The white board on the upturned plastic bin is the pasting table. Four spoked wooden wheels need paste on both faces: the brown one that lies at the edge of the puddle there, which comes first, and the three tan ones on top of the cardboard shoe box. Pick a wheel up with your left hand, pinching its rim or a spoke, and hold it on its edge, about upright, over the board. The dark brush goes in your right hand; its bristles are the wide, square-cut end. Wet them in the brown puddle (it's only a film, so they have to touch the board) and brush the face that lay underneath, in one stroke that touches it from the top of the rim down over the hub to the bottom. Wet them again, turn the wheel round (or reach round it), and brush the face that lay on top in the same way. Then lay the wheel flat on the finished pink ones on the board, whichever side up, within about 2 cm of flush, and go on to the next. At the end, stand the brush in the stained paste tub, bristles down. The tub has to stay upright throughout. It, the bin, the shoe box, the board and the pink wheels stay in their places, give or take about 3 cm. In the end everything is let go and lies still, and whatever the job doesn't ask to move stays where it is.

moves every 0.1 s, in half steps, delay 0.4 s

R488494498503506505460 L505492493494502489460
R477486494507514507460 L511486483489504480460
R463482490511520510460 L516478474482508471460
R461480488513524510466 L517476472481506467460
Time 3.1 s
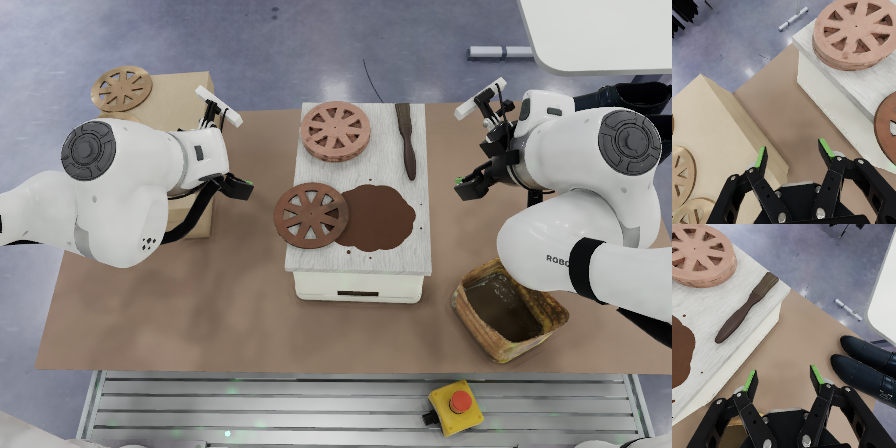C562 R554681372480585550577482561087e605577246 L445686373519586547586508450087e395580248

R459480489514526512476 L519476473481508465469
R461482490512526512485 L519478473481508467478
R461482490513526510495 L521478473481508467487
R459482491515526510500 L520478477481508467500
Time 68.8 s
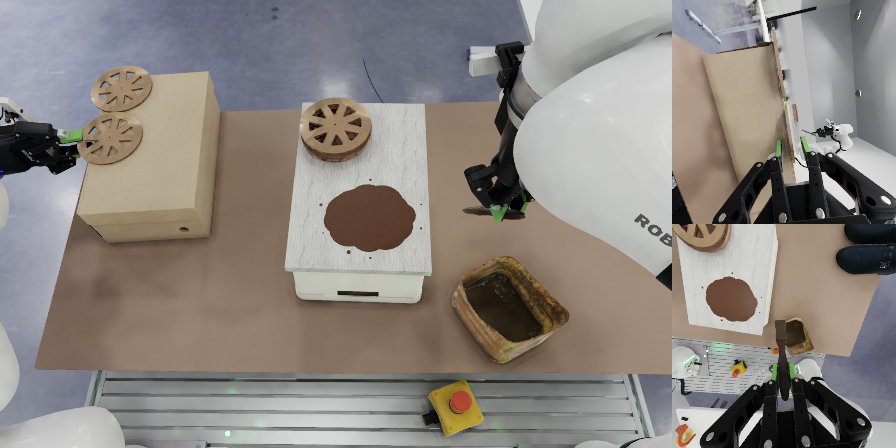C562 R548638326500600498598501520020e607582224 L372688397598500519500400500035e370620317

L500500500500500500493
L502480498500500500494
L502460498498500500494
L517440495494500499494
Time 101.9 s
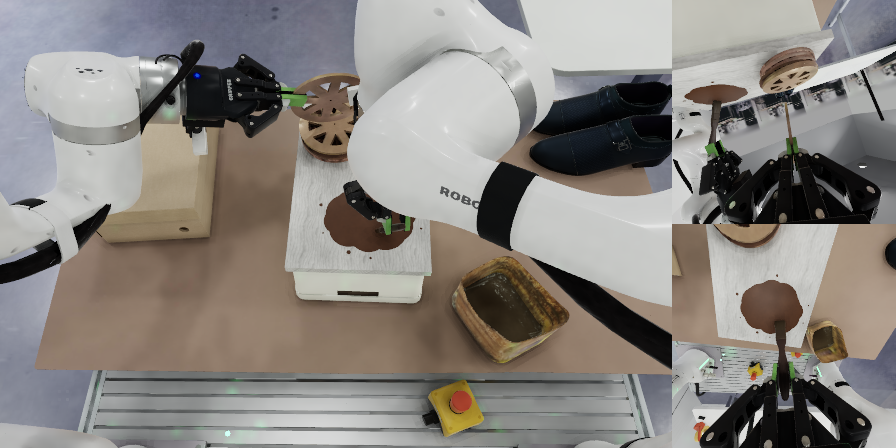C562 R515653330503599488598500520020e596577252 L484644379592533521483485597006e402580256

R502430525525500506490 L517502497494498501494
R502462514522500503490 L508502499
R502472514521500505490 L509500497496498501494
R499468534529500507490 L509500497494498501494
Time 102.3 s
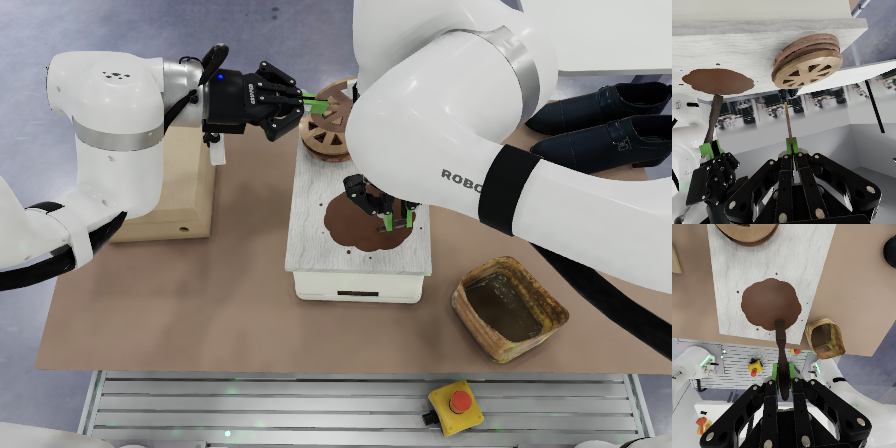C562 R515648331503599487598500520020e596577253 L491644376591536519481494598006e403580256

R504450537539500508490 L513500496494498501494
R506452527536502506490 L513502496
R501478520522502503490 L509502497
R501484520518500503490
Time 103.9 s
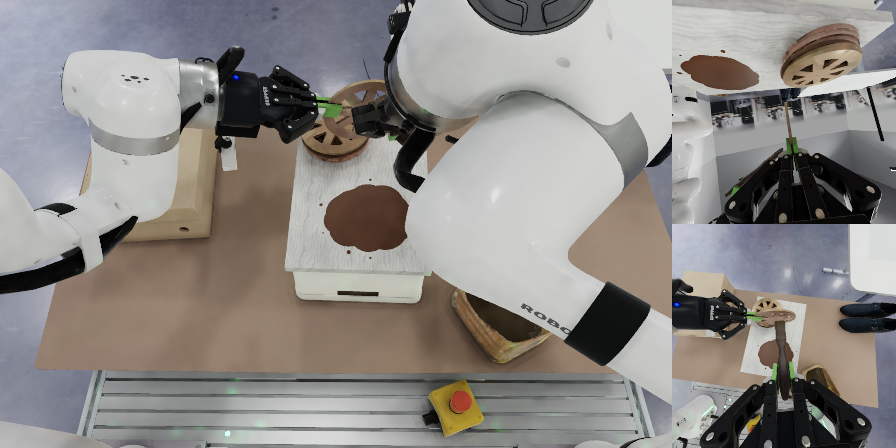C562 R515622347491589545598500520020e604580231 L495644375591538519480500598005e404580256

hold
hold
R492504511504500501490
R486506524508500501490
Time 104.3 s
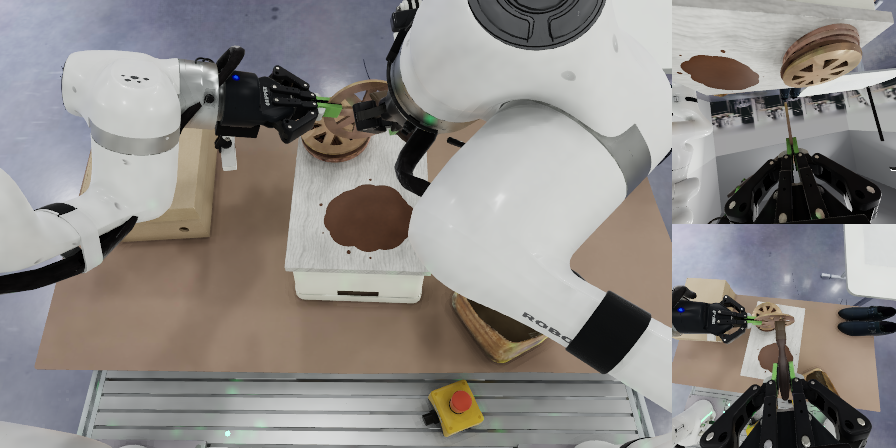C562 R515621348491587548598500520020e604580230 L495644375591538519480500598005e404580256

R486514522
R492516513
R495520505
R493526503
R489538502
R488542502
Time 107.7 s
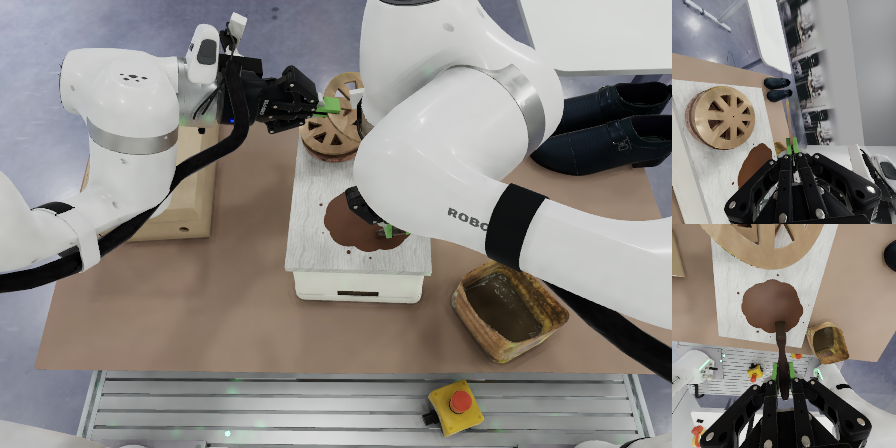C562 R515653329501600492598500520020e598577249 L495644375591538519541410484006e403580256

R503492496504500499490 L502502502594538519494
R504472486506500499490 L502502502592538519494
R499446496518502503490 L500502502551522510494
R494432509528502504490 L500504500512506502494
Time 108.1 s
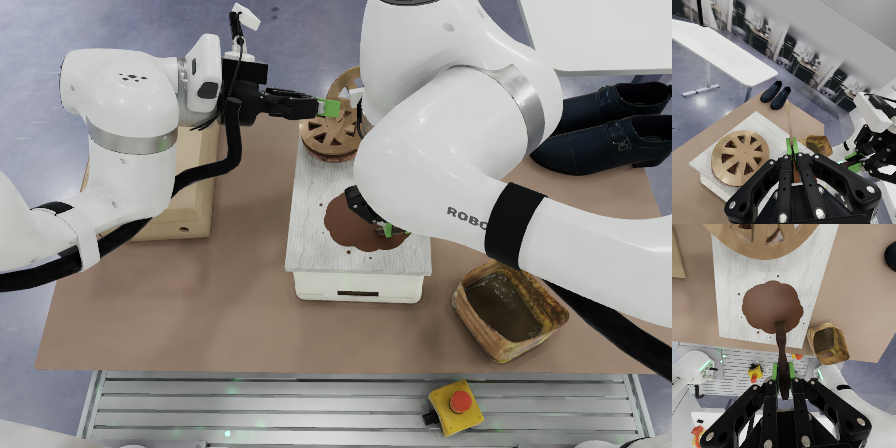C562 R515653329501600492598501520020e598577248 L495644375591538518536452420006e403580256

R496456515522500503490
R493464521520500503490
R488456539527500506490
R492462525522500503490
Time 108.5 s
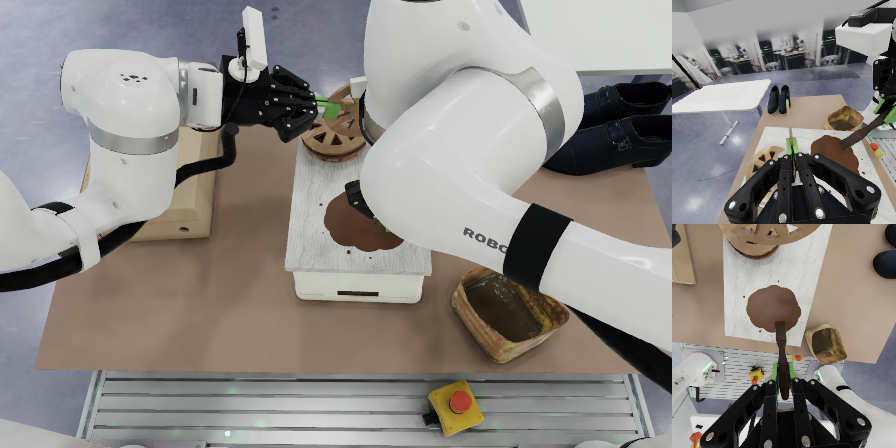C562 R515645329499600501598500520020e600577244 L495644375591538519520500402006e403580256

R493464517520502501490
R491460533526502504490
R492462527524500504490
R496472514518500503490
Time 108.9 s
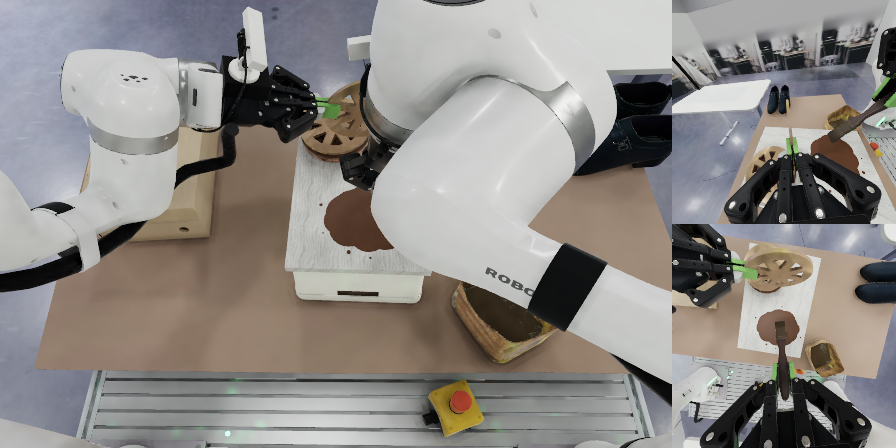C562 R513636335495598519598501521020e601578238 L495644375591538519520500402006e403580256

R492472523518502503490
R494470523518502503490
R496476514514500502490
R496486510508500501490
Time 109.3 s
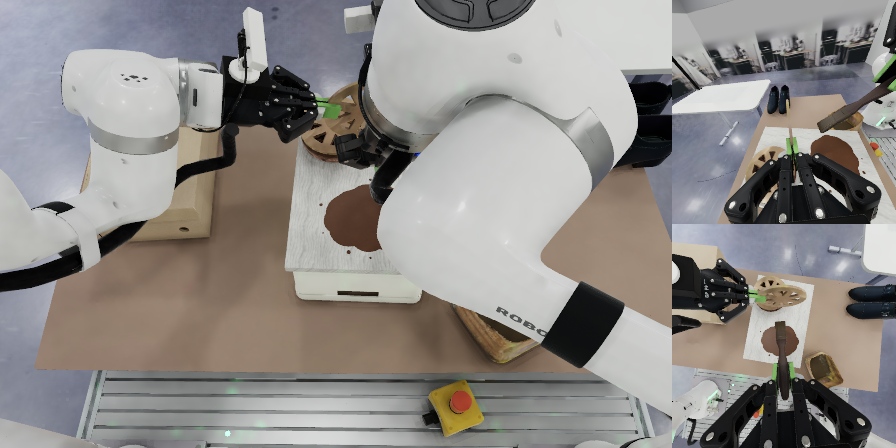C562 R511628339493594534598500521020e602579234 L495644375591538518520500402006e403580256

R499490508506502501490
R498490510508502501490
R496486510510500502490
R499488508508500501490
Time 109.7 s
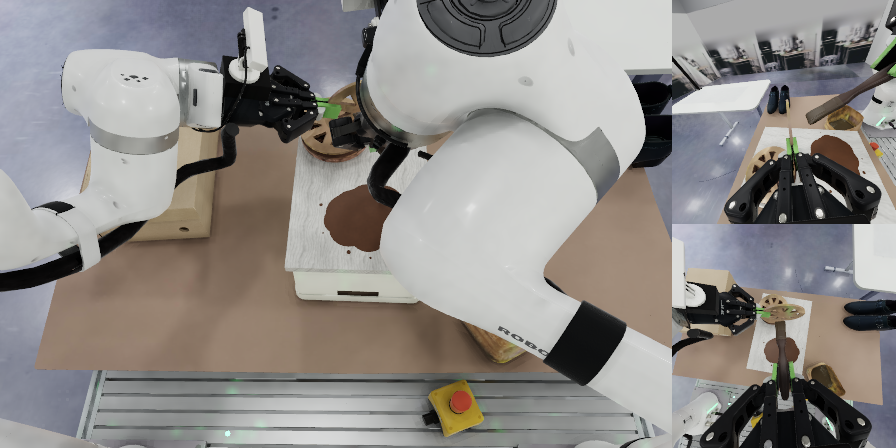C562 R509622343491589544598500521020e602580232 L495644375591538518520500402006e403580256

R499490508506500501490
R497488508506502501490
R499492506
R500496502
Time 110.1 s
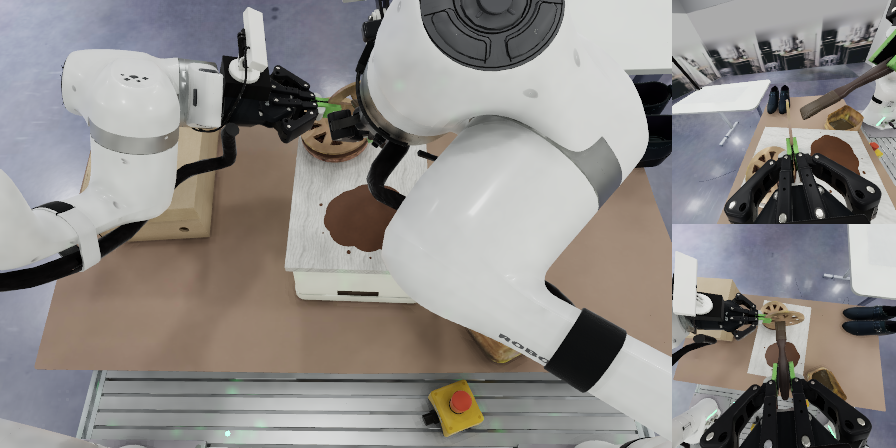C562 R509620345490587548598500520020e602580231 L495644375591538518520500402006e403580256

hold
hold
hold
R496508512
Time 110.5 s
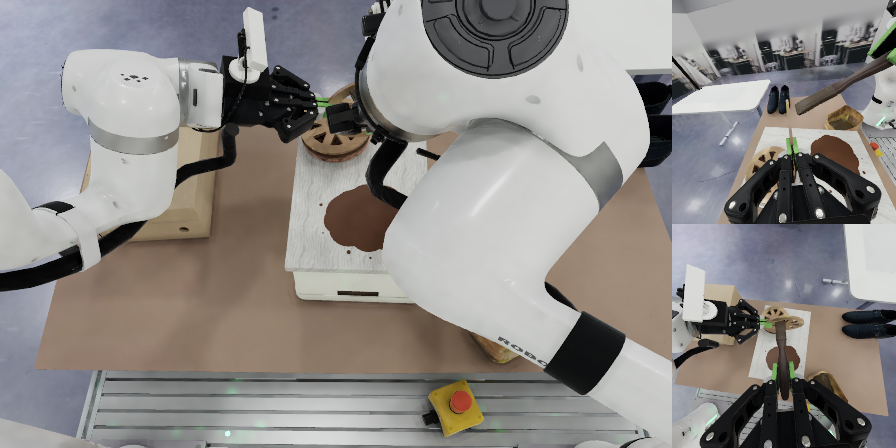C562 R508618346489585551598500520020e602580231 L495644375591538518520500402006e403580256

R492516525502498500490
R492520525
R499516516
R505518505
R507526505
R511540508
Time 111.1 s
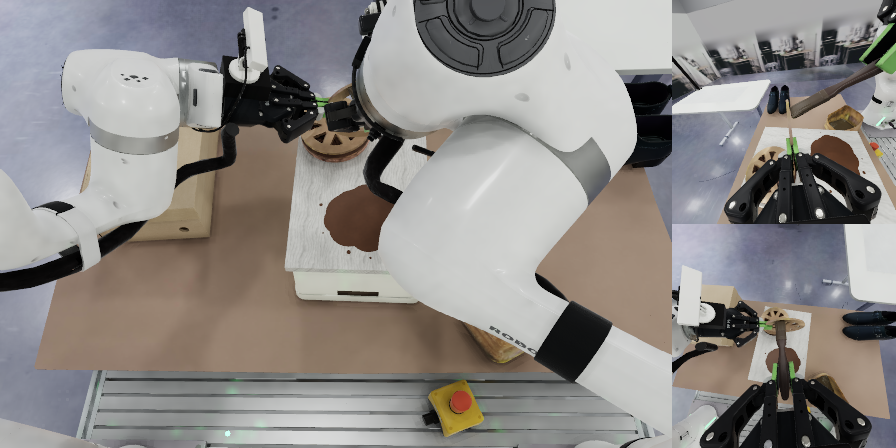C562 R508620349489585551598500520020e601580232 L495644375591538518520500402006e403580256

R511542506
R511546506
R511546506
R511546508
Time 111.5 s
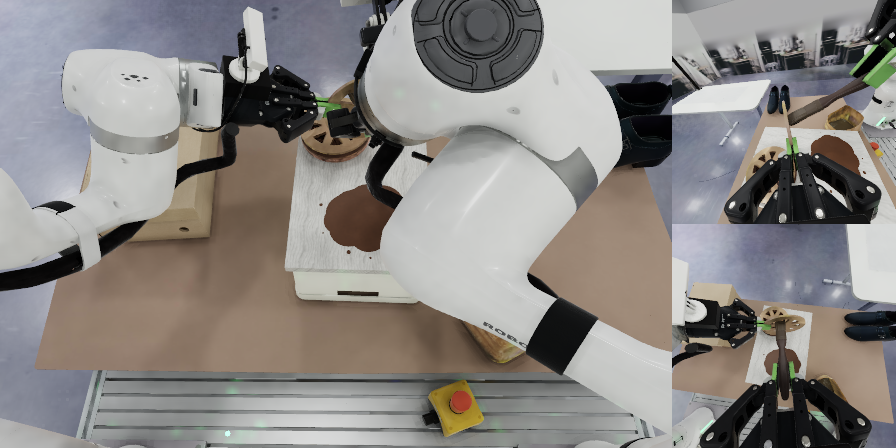C562 R508625350489585551598500521020e601580233 L495644375591538518520500402006e403580257

R511546508
R509548508
R509548506
R509546506
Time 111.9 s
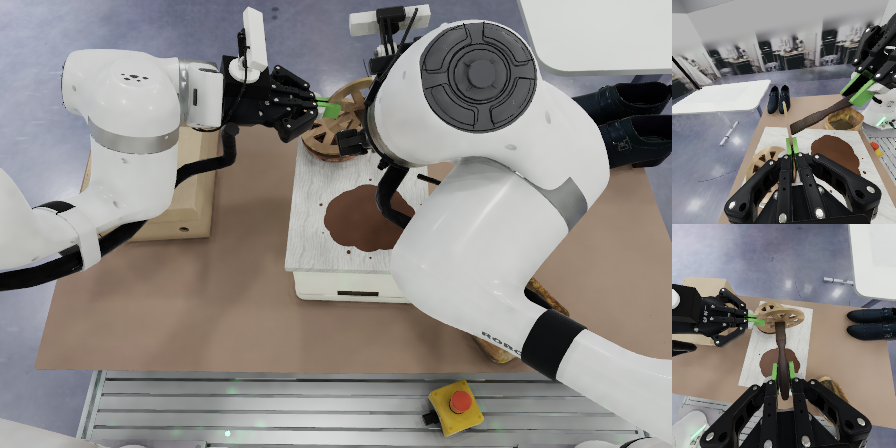C562 R511635351489585551598500521020e601580231 L495644375591538518520500402006e403580256

R507544505
R505538505
R504532501
R508502475488500498490
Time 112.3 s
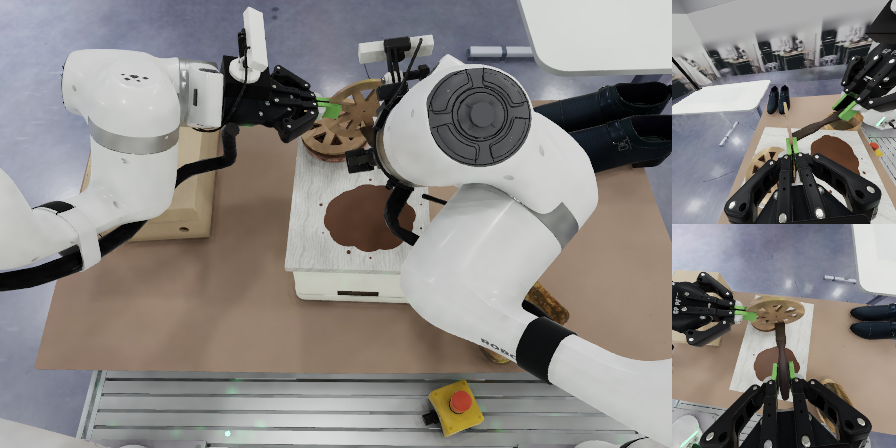C562 R513645351489585551598500521020e601580231 L496644375591538518520500402006e403580256

R512478449479500495490
R524464437473498494490
R537474443475496494490
R550492453479492495490 L500500502459482491494
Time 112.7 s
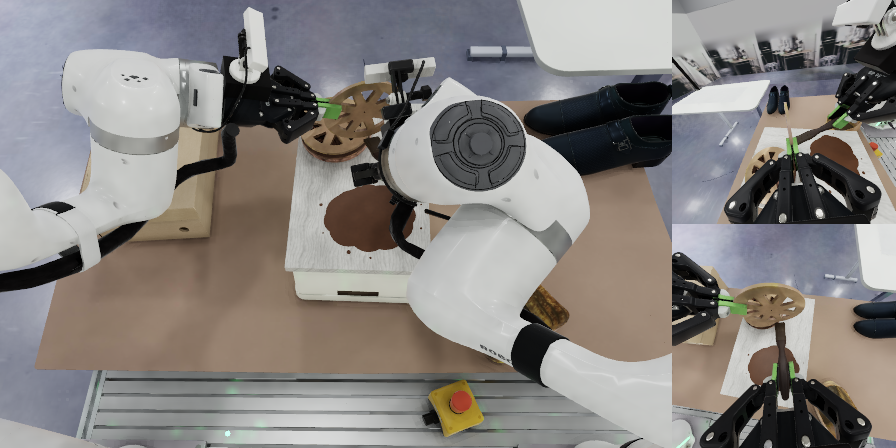C562 R514652351489586551598500520020e601580231 L496644375591538518520500402006e403580256

R551494458483492495490 L500500502418464483494
R554494454483492495490 L502498500408462481494
R556496456483492495490 L502498500408462481494
R555498458483492495490 L502498500408462481494
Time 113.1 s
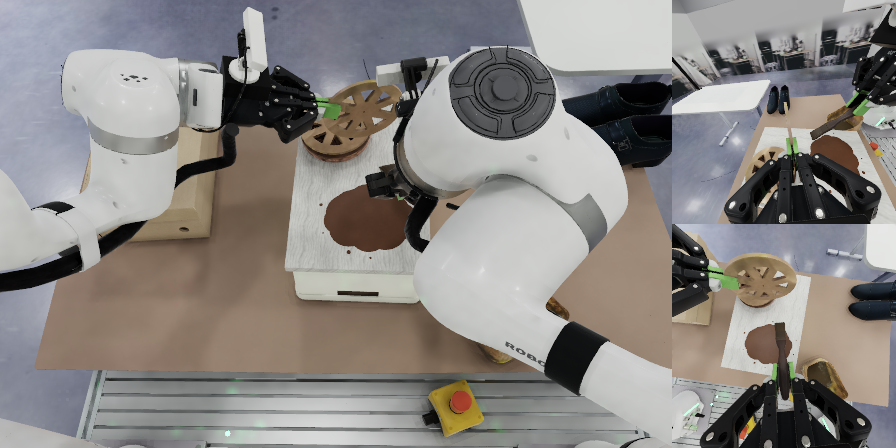C562 R521647340493593535598499522020e606581228 L495644375591537518523493403006e403580256

R556502456483492495490 L500498500408462481494
R554506454483492495490 L486512514440484484494
R554504456483494495490 L469528527472504483494
R553510458483494495490 L459540540481510481494
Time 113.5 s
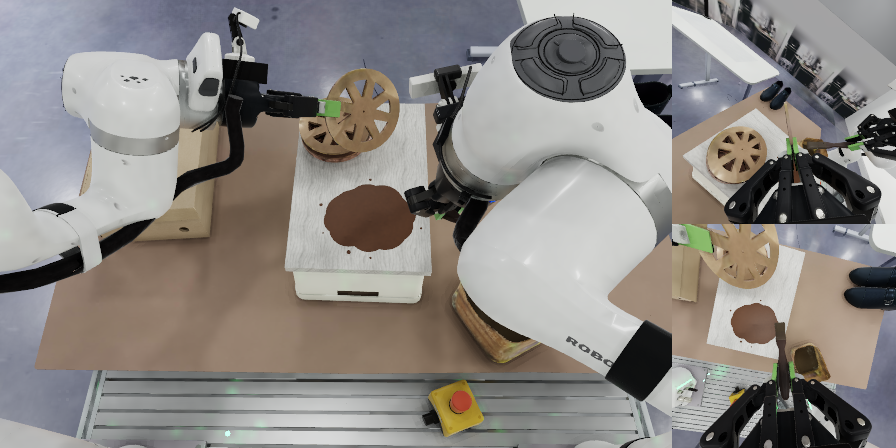C562 R533646331496597523596498528020e612583224 L495644375591537519541431440006e403580257

R553514458483492495490 L461536540483510481494
R553518458482492497490 L468528533483510481494
R551518458482492497490 L462532534483510481494
R551522460485492496490 L462536536483508481494
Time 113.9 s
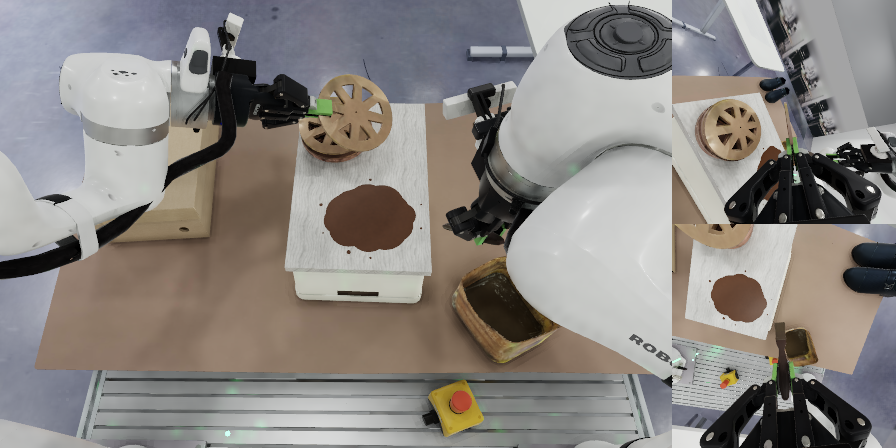C562 R544647322500600510595497532020e617585220 L491648378594532513535409477006e403581263

R551526460485492496490 L464534535482508483494
R551528460485494496490 L471528530484508485494
R553526462485494496490 L476524526488508488494
R548534467486492496490 L485522516493506493494
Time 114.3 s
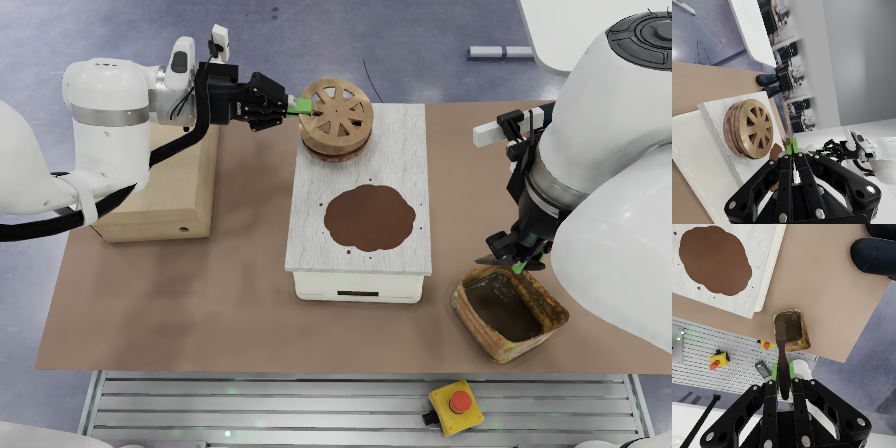C562 R556651314503600497593498538020e621588216 L483656386598520504520403488006e402585279

R544542468486494496490 L488522510495504495494
R529556480490496496490 L493520505
R519564493492496499490 L495518503498502498494
R505568507 L498516502
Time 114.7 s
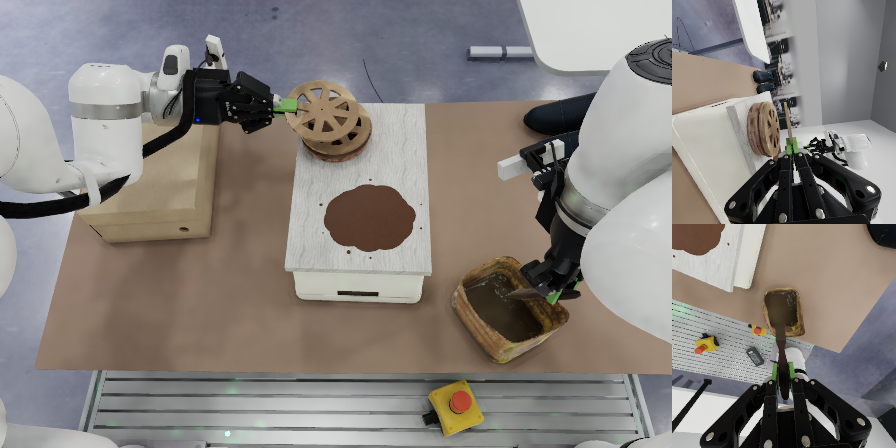C562 R567657305508599486591499542020e624590214 L477662391600510498509400498006e401590292

R498568512 L498516502
R494540511 L498510502
R495534507 L500510500
R495534507 L500510500
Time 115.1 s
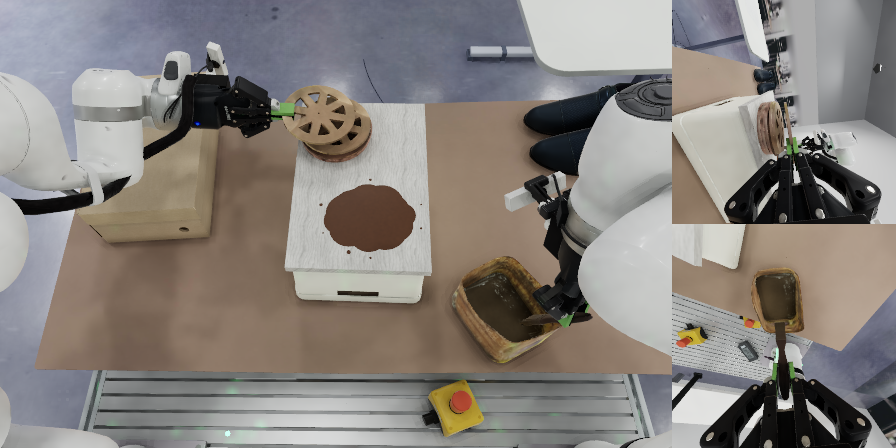C562 R573668302510597479590500544020e625591213 L475666392600507496507400500006e401593296

R495534505 L500510500
R495528505 L500506500
R495520503
R498520500
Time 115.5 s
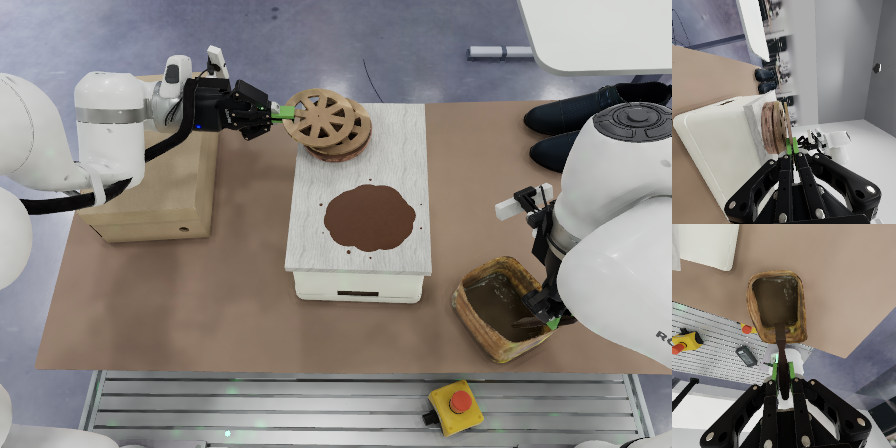C562 R572677304510597479590500544020e624589216 L475668393600507496507400500006e401593297

R498518500
R498514500
R498512500
R498514500
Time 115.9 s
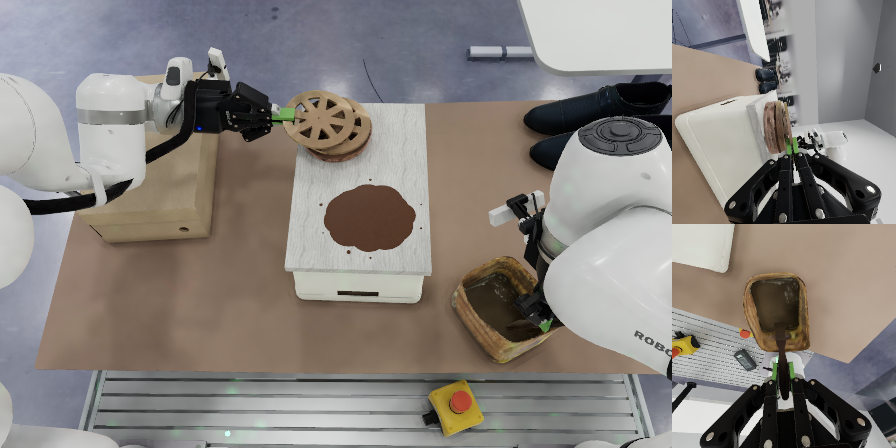C562 R572683305510597479590500544020e623587218 L475668392600507496507400500006e401594298

R496512499
R498512500
R498512500
R498512500
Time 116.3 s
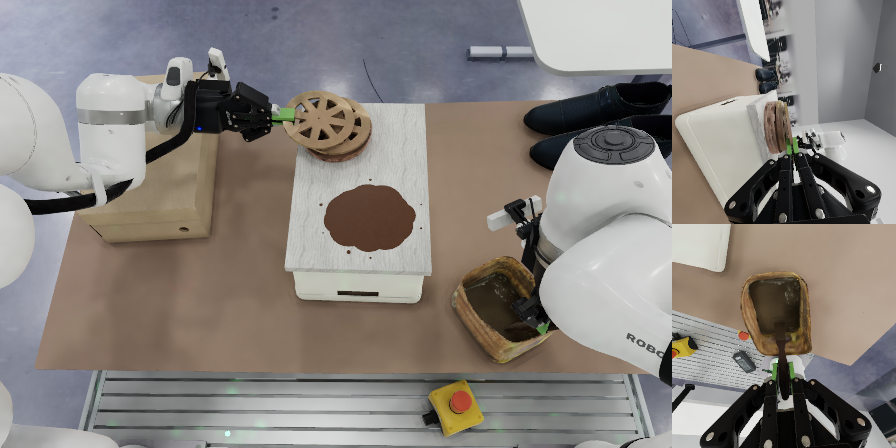C562 R572686305510597479590500544020e622587219 L475669393600507496507400500006e401594298

R498512500
R498506500
hold
hold
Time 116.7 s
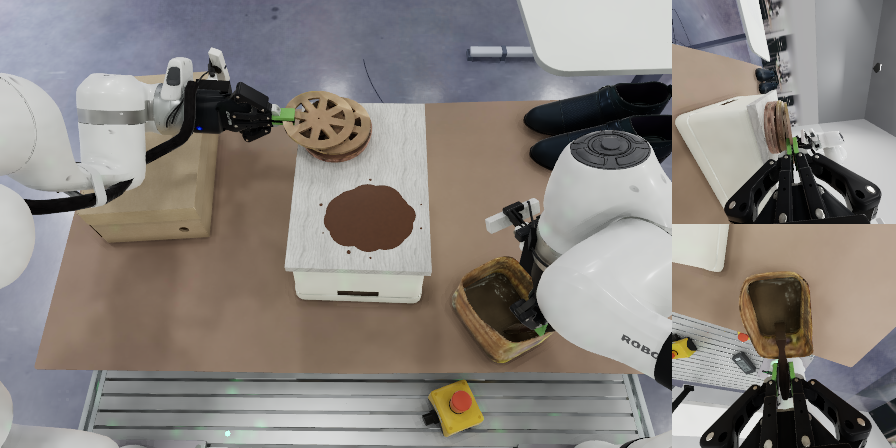C562 R572688305510597479590500544020e622586219 L475669392600507496507400500006e401594298

hold
R498500500500498500522 L500502500500500500522
R498500500500498500522 L500506500500500500522
R498502500500500500522 L500510500500500500522
R500502500500500500514 L500510500500500500513
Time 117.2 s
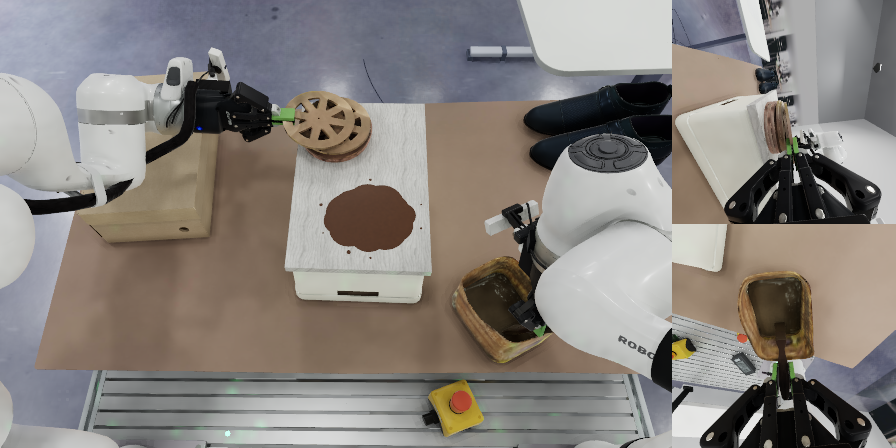C562 R572689305510597479590500545020e622586219 L475669392600507496507400500006e401594298

R497484504502500500506 L481504503510500500505
R497468508504500503500 L461500502523502498500
R496442512508500503500 L456498499527502498500
R496432512510500504500 L466498499529502498500
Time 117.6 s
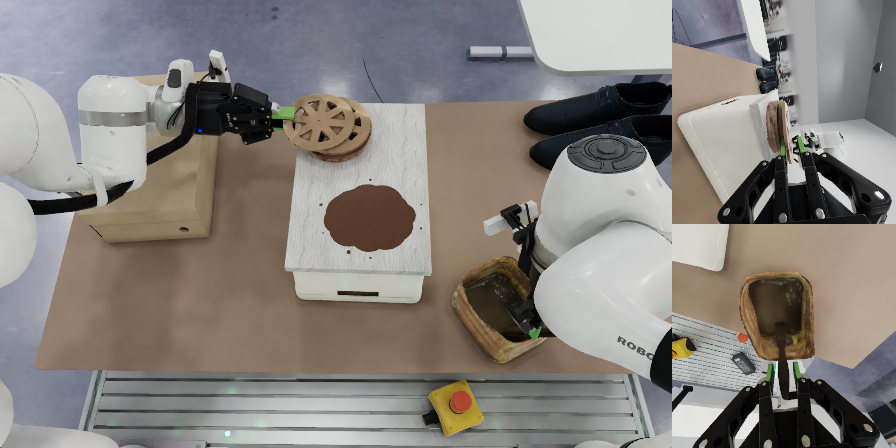C562 R571689305510597479589500545039e622586219 L475670392600507496507400500026e401594299

R496444510508500503500 L482498497522502500500
R496448510506500503500 L491494494522502500500
R496442514508500503500 L495492493529502498500
R498444510506500503500 L501494492520500499500
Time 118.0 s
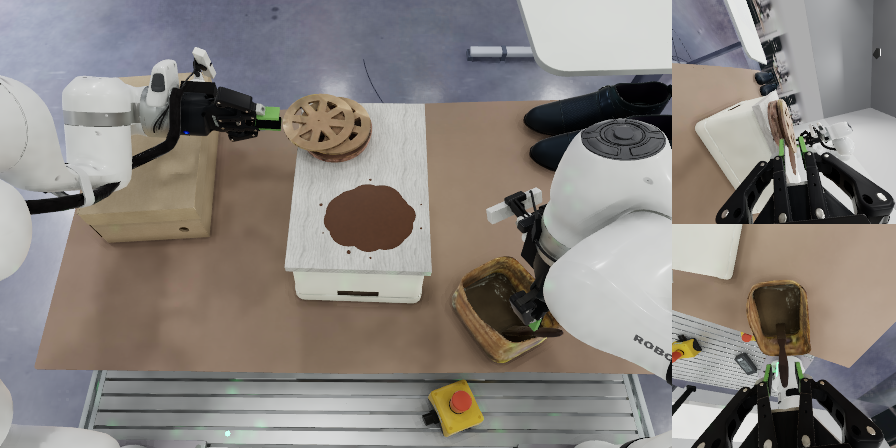C562 R570681307508598483589500545042e623588217 L468670393600507496506402483028e399595299

R502460502504500501500 L501496492522500500500
R499474506504500501500 L501492492533502499500
R499480506 L503490492531502499500
R502492500 L508494491527500498500
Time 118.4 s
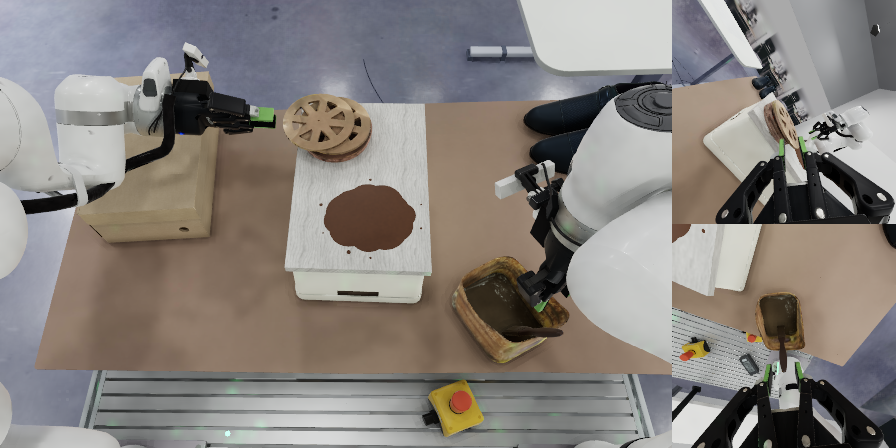C562 R569669310505599489589501545042e625590213 L466669392600507495505406465028e399594298

R503502496 L519498495514500498500
L529500498
L534500501
L532500501
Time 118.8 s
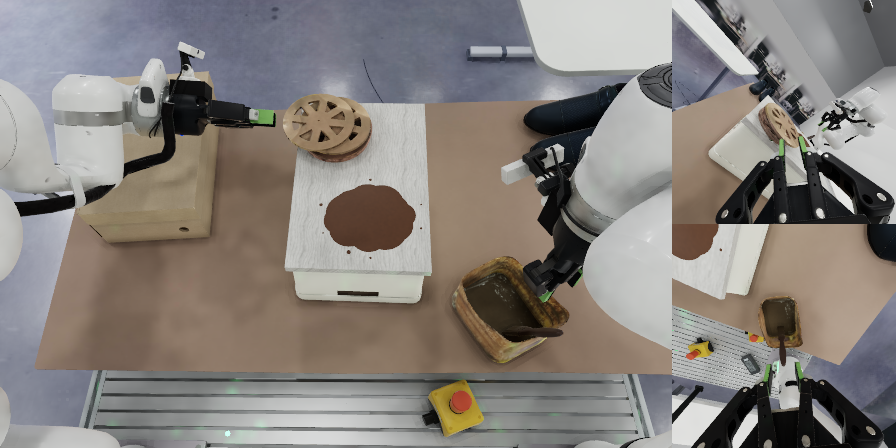C562 R568663311504600491589500545042e625591212 L467668391600507495503416446028e399593297

L530500501
L530500501
L518500501
L506500503
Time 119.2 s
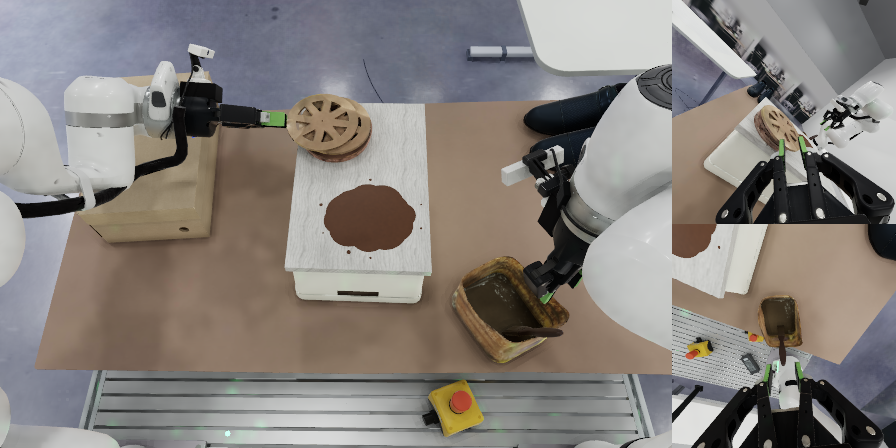C562 R568663310504600491589500545042e625591212 L472668390600507495503418443028e400593296

L477496502
L459492504
L443480501
L441472499
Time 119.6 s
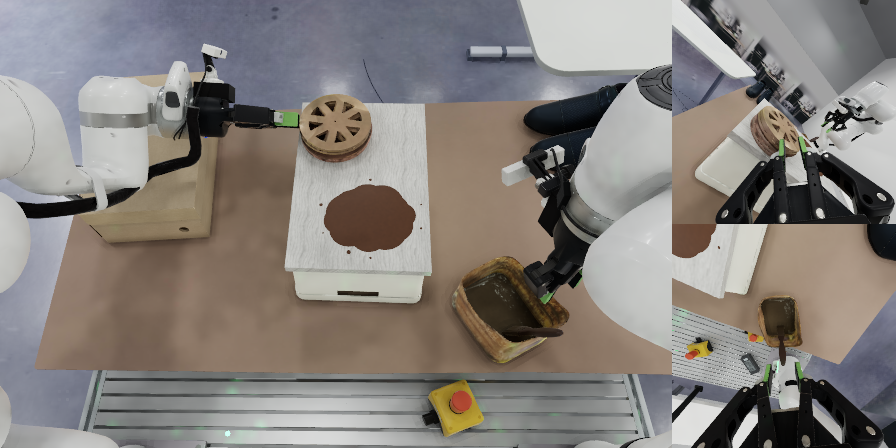C562 R568663310504600491589500545042e625591212 L477668390600507495503418442028e401593296

L458460499
L474460498
L486464500
L486474500
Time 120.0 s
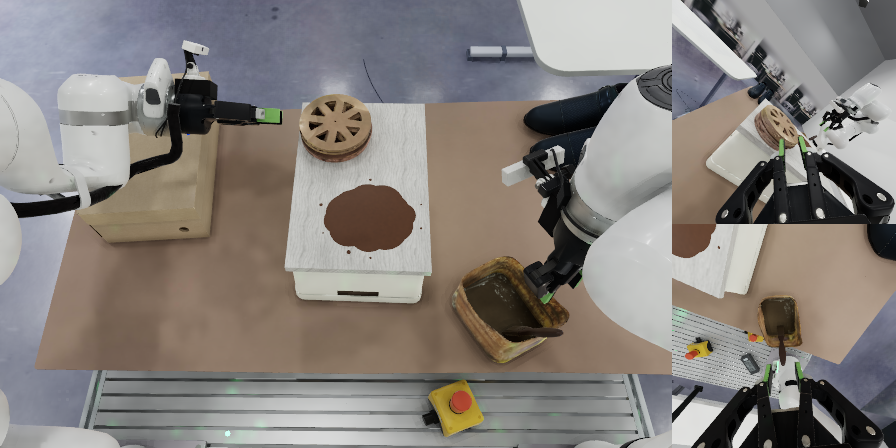C562 R568663310504600491589500545042e625591212 L468665391600507496503418443028e399592295

L484478499
L490482498
L494484499
L494486499
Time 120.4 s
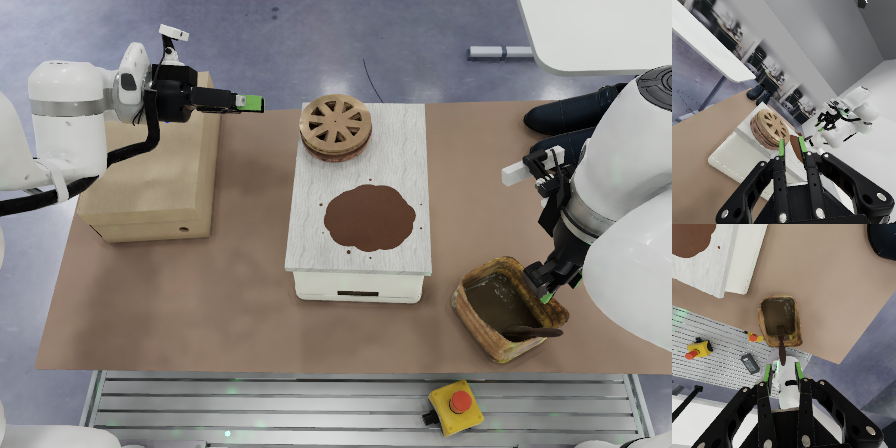C562 R568663310504600491589500545042e625591212 L463658391600507496503418443028e398590292

L492486499
L492484499
L494486499
L496492499
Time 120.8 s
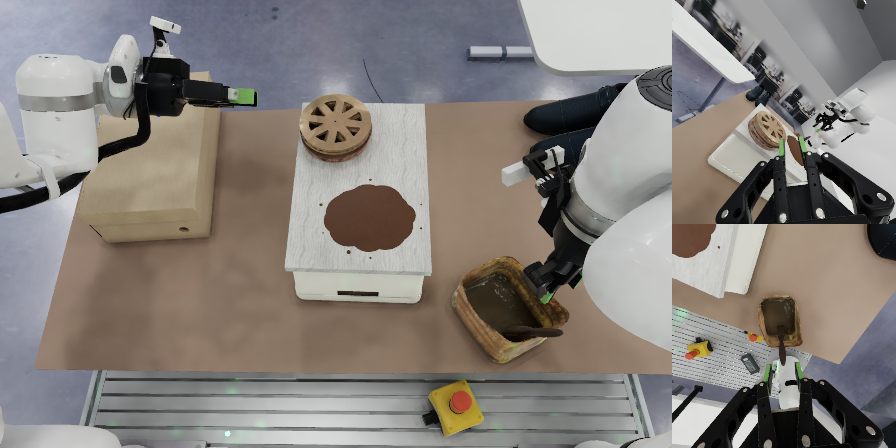C562 R568663310504600491589500545042e625591212 L461654391600507496503418443028e397589291

hold
hold
hold
hold
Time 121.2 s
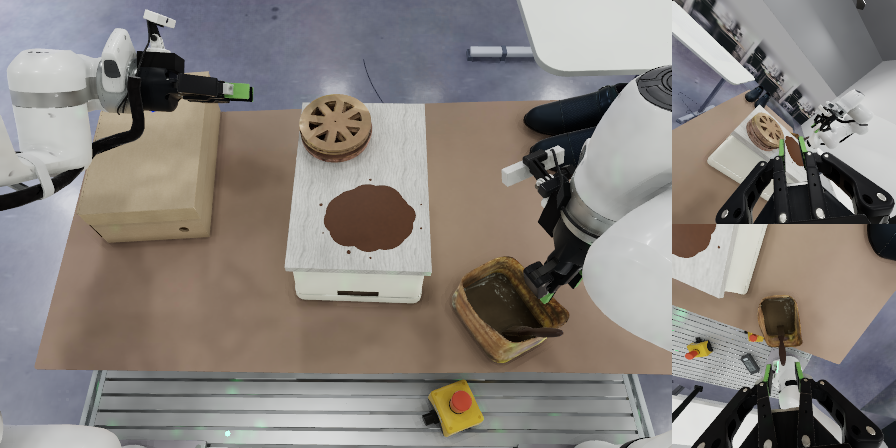C562 R568663310504600491589500545042e625591212 L460652391600507496503418443028e397589290

hold
hold
hold
hold
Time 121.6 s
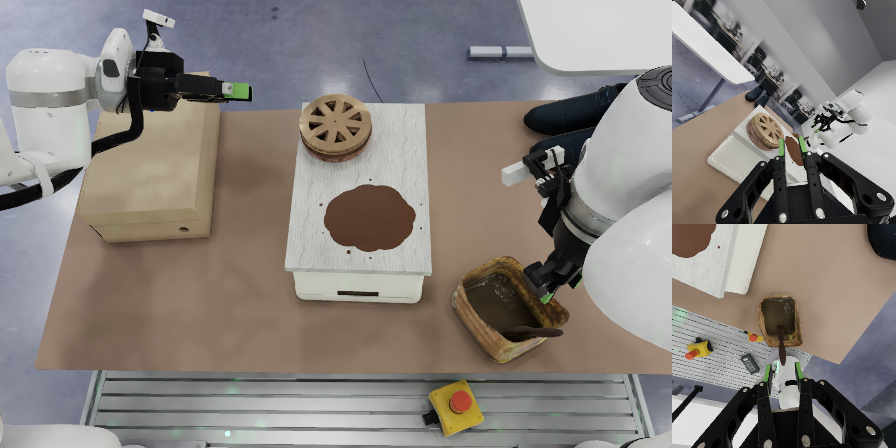C562 R568663310504600491589500545042e625591212 L459651391600507496503418443028e397589289

hold
hold
hold
hold
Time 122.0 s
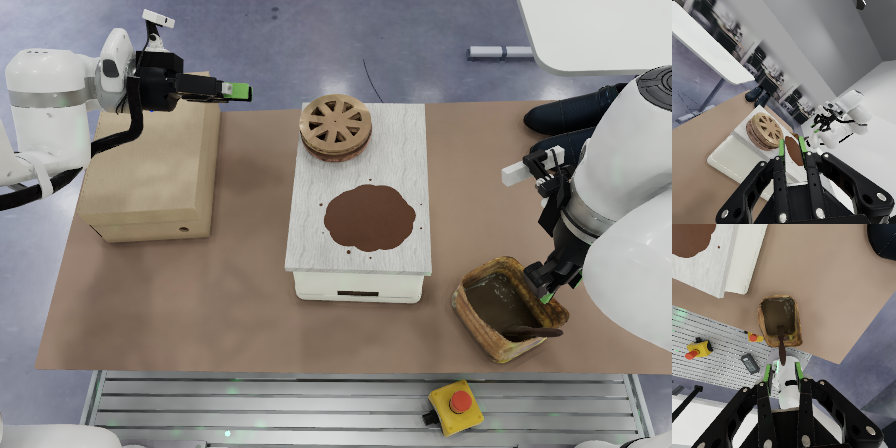C562 R568663310504600491589500545042e625591212 L459651391600507496503418443028e397589289

hold
hold
hold
hold
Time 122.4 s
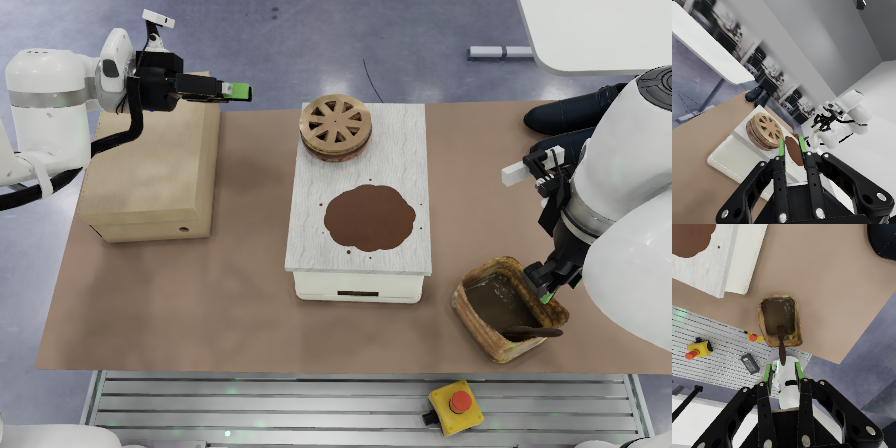C562 R568663310504600491589500545042e625591212 L459651391600507496503418443028e397589289

done
